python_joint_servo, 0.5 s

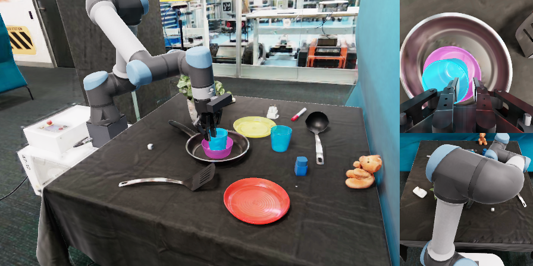R joints -207 -61 91 -119 -84 -6, 648 -147 97, 4 10 -99, -35 -93 -11, 22. Camera 994 -908 552, -40 79 -47, 90 42 -7
arm.servo_j([-3.610, -1.061, 1.580, -2.075, -1.459, -0.109])
arm.gripper.move(0.022)

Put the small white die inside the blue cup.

arm.servo_j([-3.710, -1.307, 1.881, -2.131, -1.500, -0.358])
arm.gripper.move(0.036)
